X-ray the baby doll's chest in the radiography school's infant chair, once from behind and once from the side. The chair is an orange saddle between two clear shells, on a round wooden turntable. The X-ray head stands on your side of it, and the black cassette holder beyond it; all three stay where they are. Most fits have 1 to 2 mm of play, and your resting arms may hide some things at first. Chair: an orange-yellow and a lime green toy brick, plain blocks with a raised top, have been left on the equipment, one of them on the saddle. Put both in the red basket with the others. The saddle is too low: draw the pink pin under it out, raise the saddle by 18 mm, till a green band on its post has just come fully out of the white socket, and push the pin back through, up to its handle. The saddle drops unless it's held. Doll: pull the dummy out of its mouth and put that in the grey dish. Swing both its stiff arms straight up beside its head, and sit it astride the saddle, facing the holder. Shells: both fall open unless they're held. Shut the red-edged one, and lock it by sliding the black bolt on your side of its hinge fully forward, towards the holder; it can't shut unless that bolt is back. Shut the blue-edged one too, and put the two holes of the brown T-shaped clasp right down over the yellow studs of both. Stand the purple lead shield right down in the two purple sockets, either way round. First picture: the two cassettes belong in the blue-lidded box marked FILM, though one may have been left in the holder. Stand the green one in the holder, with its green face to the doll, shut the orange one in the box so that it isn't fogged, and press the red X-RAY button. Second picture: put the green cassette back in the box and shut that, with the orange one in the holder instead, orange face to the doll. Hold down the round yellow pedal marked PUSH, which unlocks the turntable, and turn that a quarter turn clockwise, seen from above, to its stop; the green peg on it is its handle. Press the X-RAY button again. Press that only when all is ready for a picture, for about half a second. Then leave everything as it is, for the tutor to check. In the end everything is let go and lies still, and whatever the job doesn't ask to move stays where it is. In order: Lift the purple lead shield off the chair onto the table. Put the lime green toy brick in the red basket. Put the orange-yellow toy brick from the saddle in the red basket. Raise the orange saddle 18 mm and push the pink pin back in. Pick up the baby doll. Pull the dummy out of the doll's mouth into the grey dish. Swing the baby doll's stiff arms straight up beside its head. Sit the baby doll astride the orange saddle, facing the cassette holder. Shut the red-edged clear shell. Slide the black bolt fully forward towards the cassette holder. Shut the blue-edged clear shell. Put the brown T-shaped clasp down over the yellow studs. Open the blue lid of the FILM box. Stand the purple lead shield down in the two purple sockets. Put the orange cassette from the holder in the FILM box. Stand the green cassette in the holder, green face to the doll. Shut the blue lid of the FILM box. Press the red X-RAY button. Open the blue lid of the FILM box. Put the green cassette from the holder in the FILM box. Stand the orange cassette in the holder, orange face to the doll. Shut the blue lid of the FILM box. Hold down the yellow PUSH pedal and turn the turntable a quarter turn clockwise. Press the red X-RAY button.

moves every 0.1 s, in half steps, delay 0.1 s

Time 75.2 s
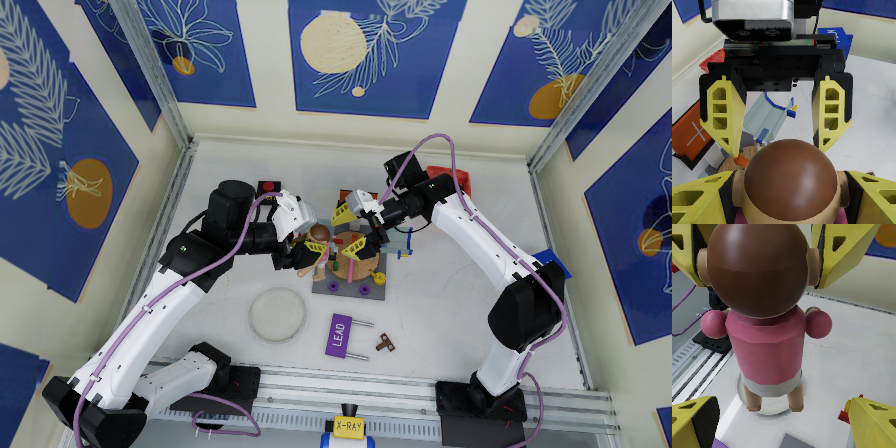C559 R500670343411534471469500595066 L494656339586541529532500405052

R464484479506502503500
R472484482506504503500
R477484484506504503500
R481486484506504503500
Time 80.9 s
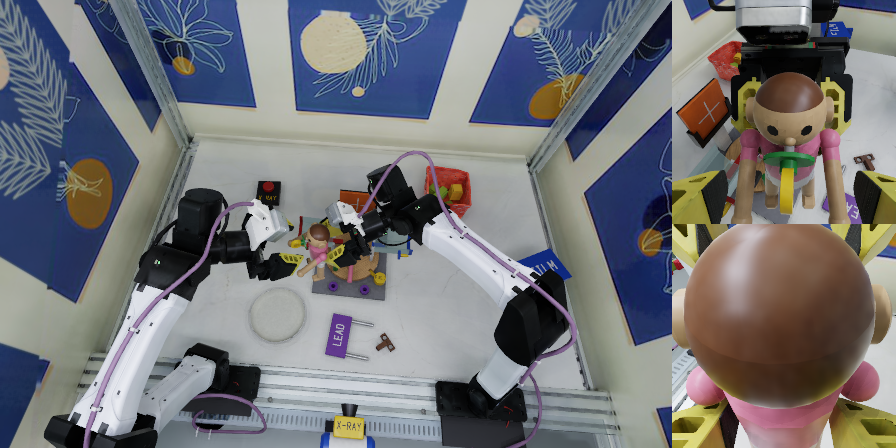C559 R492671338410535473471501596045 L483657336586540531533502406065

L500504500
hold
hold
hold
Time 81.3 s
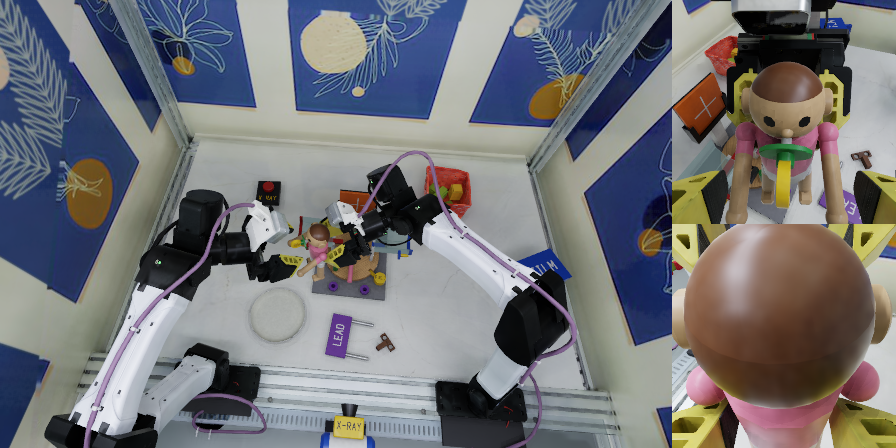C559 R492671338410535473471500596045 L483658336586541530533500405065

L500498504500500500460
L500498504500500500460
L500498504500500500460
L500498506500500500473
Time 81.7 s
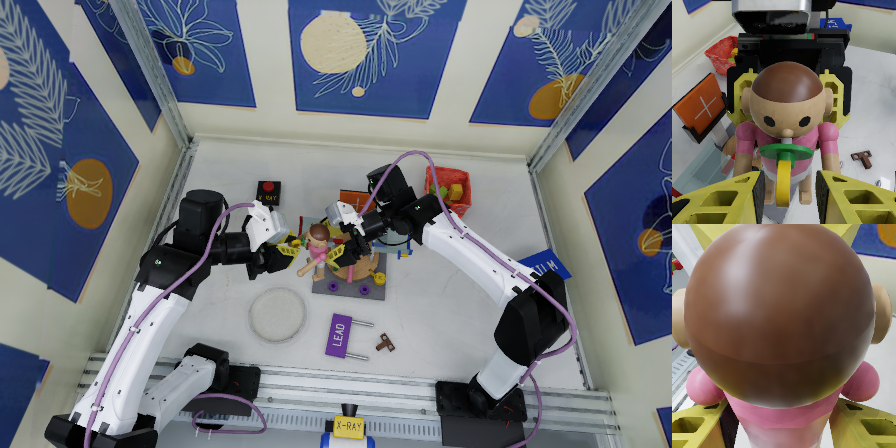C559 R492671338410535473471500596045 L483658336586541530533500405027

L500498506500500500485
L500498504502500500495
L498496504502500500495
L498496504502500500495
L483502487494504498495
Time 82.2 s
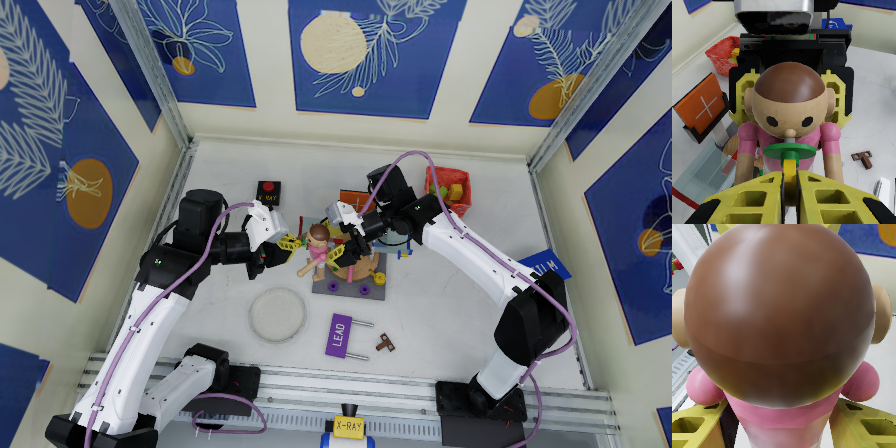C559 R492671337410535473471501596045 L483658336586541530533500406005

L469504470490506499495
L469506466488504499495
R503500508 L462508475492498505495
R509502515 L456508484497494506495
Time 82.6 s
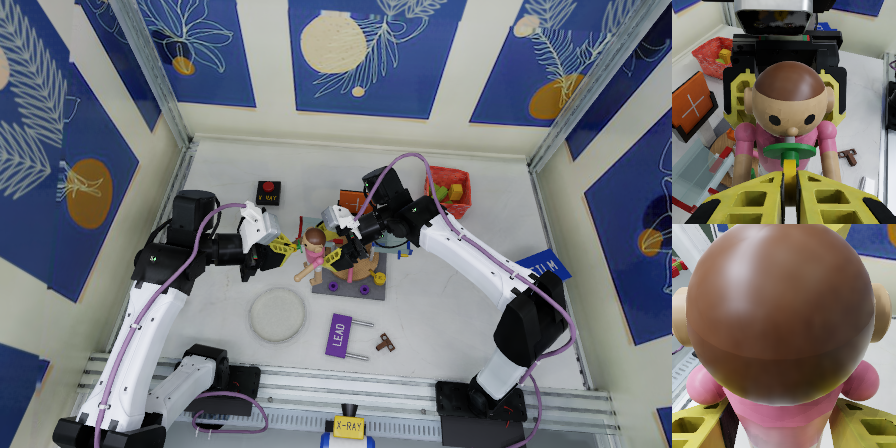C559 R490671335411535470469501595045 L480658333589539524528495404005

R509502517 L457506488501494508495
R507502509 L473504484500498506495
L484498481502504502495
L489494483504504500495
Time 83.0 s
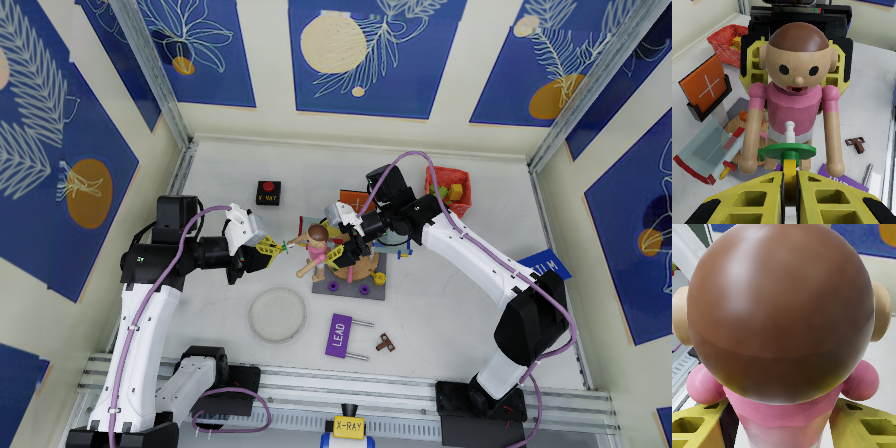C559 R491671337410535473471501596045 L474659333586542529534496406005

L485490489506504500495
L487488489506504500495
L487488489506504500495
L491492489504504500495
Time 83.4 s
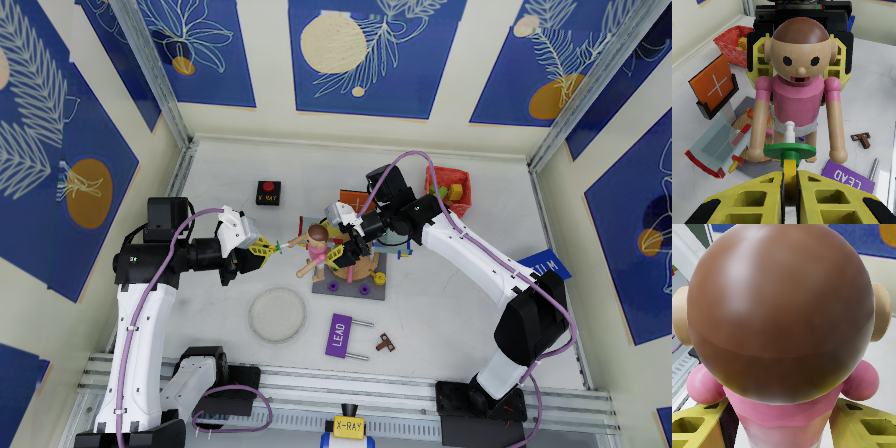C559 R491671337410535472471501596045 L470659333585542532535500406005

L497494486
L503494486500506498495
L505492488
L505492490
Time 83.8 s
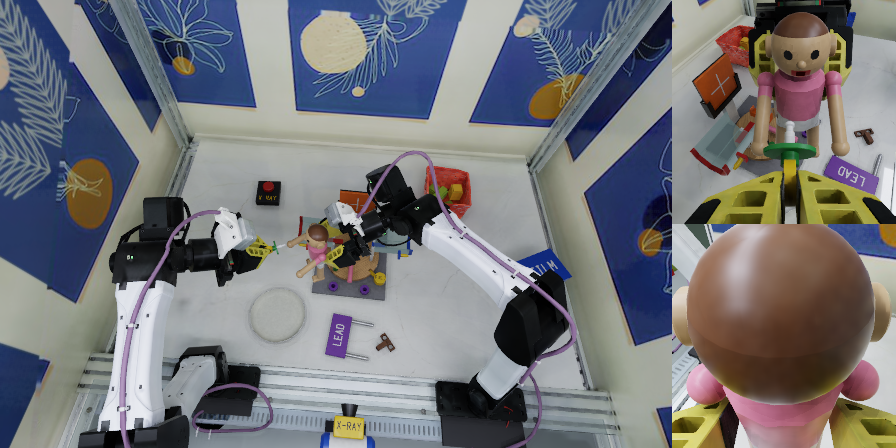C559 R491671337410535472471501596045 L469659333585543532534503406005

L503492490
L503494492
L502496494
hold
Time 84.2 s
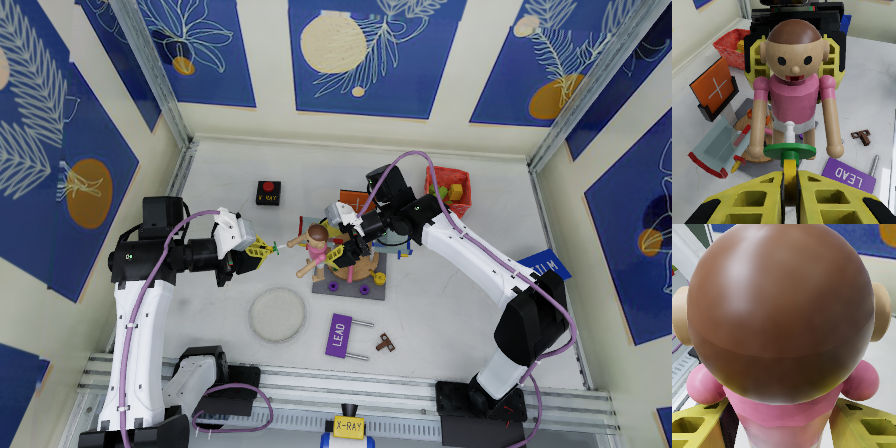C559 R491671337410535472471501596045 L470658332586542531533503405005

hold
hold
hold
hold
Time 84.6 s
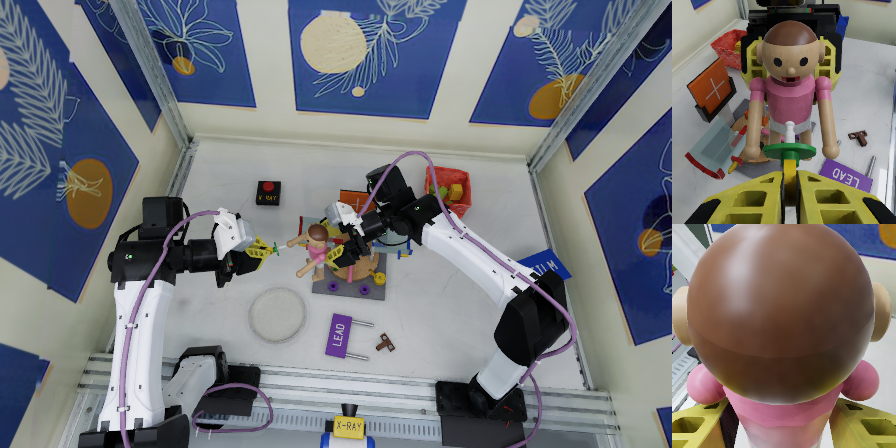C559 R491671337410535473471500596045 L470658331586541530532502405005

hold
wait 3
R504496504510500503490 L500532500492498505495
R510492505521502506490 L498562498483498509495
R515486507529502510490 L496592496473496512495
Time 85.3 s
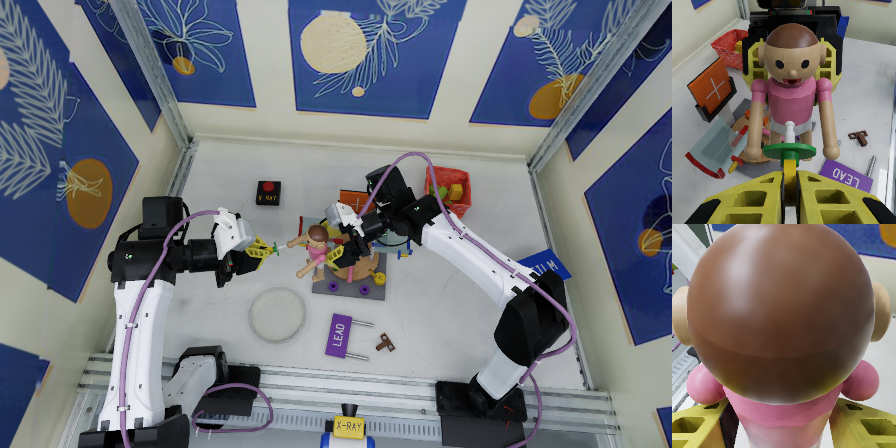C559 R491671337410535473470499596045 L470658331586542530532501405005

R515482509527504508490 L494586500477496514495
R517482513531506509490 L496592498475496516495
R519490510535506509490 L496596500473496518495
R521498510537508507490 L496608500470494521495
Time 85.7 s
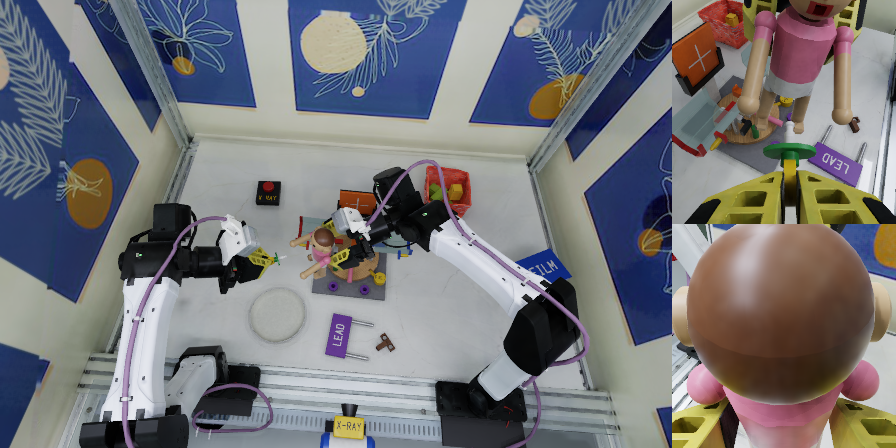C559 R494669336409532475470486594045 L469669331584548525533491406005

R521496514541508509490 L496612502468492523495
R521494516543508511490 L496614504470492523495
R520494518543510509490 L494612504470492523495
R520492518543510509490 L493614507470490523495
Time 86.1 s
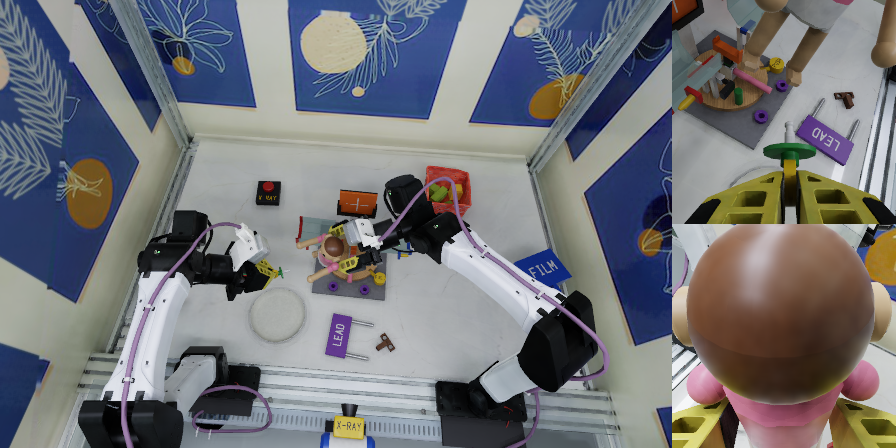C559 R497669334407531480471470591045 L470683330580557517535478409005

R520490518545510510490 L495612506470492523495
R522492518545510510490 L494610504472492522495
R522492520545512510490 L496612502472492524495
R520492520545512510490 L496612496472492524495
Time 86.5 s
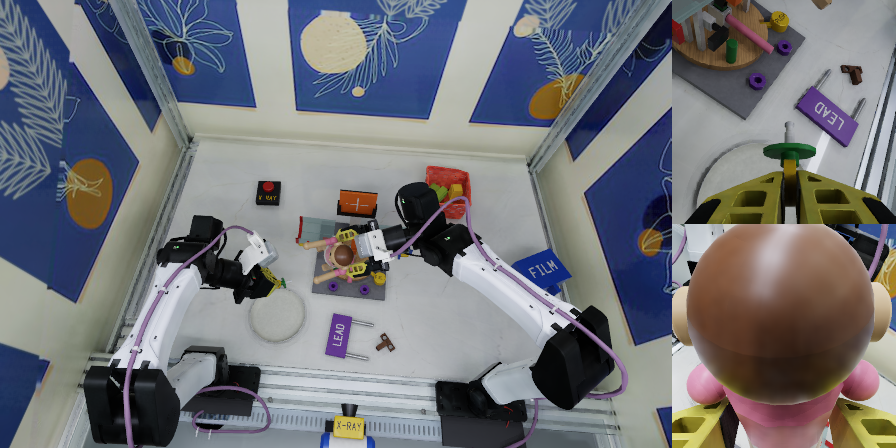C559 R500669333405528486473455585045 L470696330576564510538467414005

R520490520543512511490 L496612494472492524495
R522488520549512512490 L493608493476492522495
R526488520553514514490 L491604489480492520495
R530486520559514515490 L491594489485494517495
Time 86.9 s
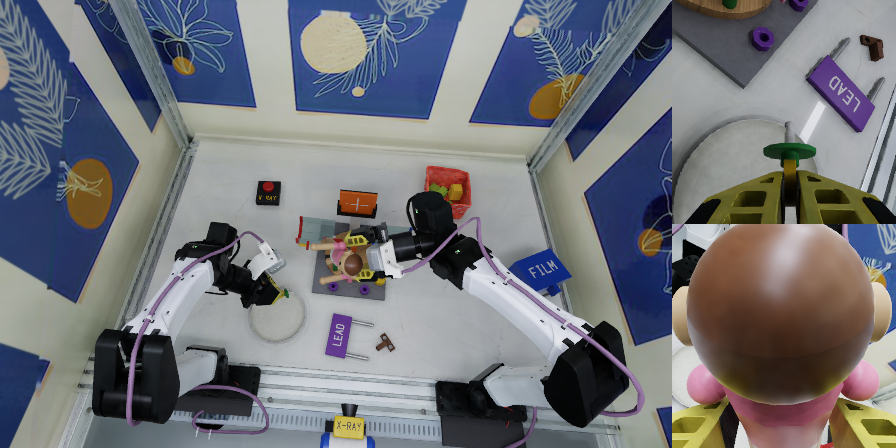C559 R504669332403524492478436573045 L470712329570571500543457421005

R532482519561514515490 L491586489487496517495
R530480522562514517490 L493572491493498515495
R530478520562514517490 L493564491495498512495
R530480518562514517490 L493556489497498510495
